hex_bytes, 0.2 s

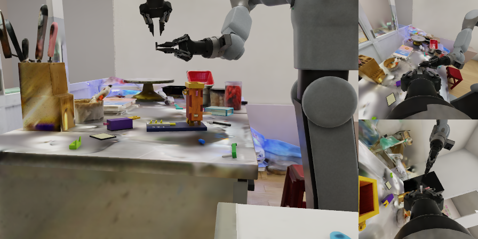R -67 -39 1153, -89 1 -45, -15 -95 29, 9. L -71 -81 1092, -3 61 79, 98 -12 13, 20. Camera 236, 0 18 98, 100 0 0

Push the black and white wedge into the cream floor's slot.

7F87F97FF800800800FFF7E17EB89D800800800CD5
